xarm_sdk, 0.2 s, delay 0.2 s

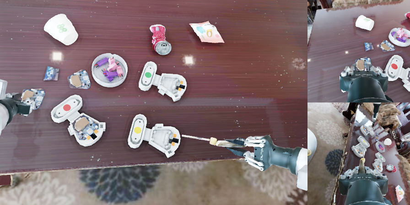R 376 -183 107, 46 60 -65, 78 8 63, 20. L 570 380 23, 62 -17 -77, -27 -96 0, 40. Camera 156 200 866, 41 -21 -89, -10 -98 19
right.set_servo_cartesian([375.9, -183.1, 107.4, 136.1, -25.6, 118.4])
right.set_gripper_position(166)
left.set_servo_cartesian([569.8, 380.4, 23.0, -179.7, -39.8, -16.1])
left.set_gripper_position(333)

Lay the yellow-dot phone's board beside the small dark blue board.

right.set_servo_cartesian([376.0, -183.3, 107.3, 136.1, -25.7, 118.3])
right.set_gripper_position(0)
left.set_servo_cartesian([568.2, 380.0, 47.0, -179.7, -40.4, -16.1])
left.set_gripper_position(340)
